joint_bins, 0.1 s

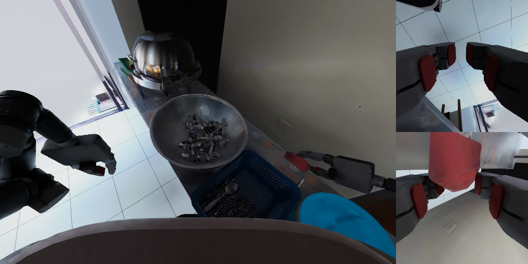R joints -94 43 -70 53 105 -69 -6, 451 -591 -4, 67 47 -58, 47 34 82, 61. L joints -126 -76 132 -134 -48 145 93, 331 415 111, 7 10 -99, -21 97 9, 25. Torso joints 36. Base. Head 0 50. Camera 78 0 701, 63 0 -77, 0 -100 0

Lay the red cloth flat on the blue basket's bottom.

126 128 128 131 128 130 130 147 128 128 128 128 128 128 128 79 128 128 128 128 128 128
